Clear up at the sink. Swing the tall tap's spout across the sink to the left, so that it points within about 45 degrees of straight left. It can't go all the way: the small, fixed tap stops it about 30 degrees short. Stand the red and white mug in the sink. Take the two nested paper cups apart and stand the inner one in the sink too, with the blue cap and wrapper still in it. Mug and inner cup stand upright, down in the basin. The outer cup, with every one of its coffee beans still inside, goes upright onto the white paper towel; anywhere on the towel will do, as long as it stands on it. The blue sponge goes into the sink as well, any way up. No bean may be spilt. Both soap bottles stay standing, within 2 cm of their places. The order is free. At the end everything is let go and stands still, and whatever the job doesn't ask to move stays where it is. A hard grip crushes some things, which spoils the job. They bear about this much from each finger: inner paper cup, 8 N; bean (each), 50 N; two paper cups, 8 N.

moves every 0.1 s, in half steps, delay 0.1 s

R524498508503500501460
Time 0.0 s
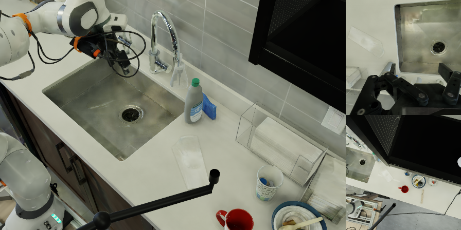C550 R450729494523597494432521571084e373653395

R546494515506498499460
R590490530512498501460
R628484542516496501460
R661480554519494502460
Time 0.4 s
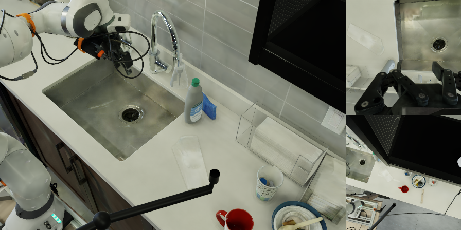C550 R456729495524597497432519571059e375653396

R679478563521494502460
R685478571522492504460
R687478575522492504463
R686478582522492504473
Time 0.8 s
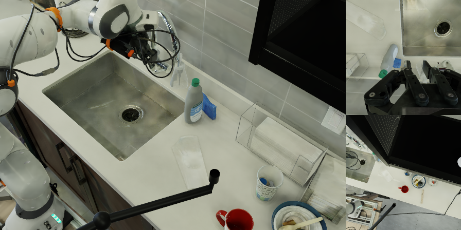C550 R479727501524597508431511572022e386653404

R687476588521492502482
R664480600517492502491
R643482611514494502500
R597488623510494502500
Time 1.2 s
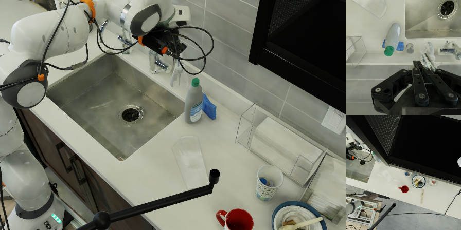C550 R503724511523596518430503571000e400657416

R559492632506494504500
R510492621502496504500
R478490610
R462488574
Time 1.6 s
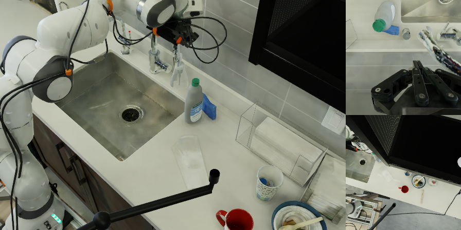C550 R510725529522595523427500569000e411664427

R459488539
R463488503
R463492485
R442496471
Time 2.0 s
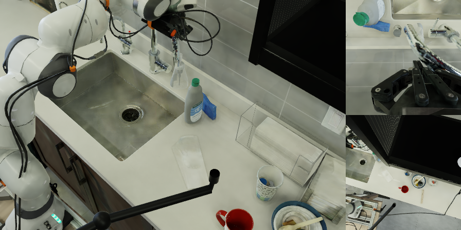C550 R506723535522595524427500569000e411665430

R425498460
R393498449
R367498443
R347498448
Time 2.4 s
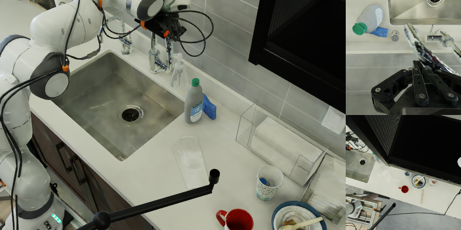C550 R499723532520595522427499569000e406662426

R336500456
R332500472
R333502482
R342504498
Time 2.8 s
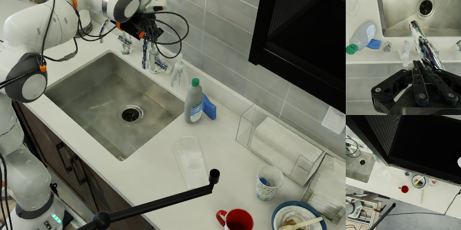C550 R477722529520596522427499569000e395656417

R351504512
R361504531
R372502548
R384502567
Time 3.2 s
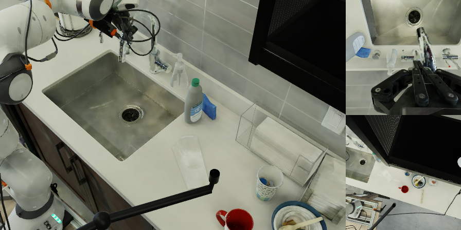C550 R454723533520596521427500568000e387654412

R394502582
R409502599
R421500617
R441498634
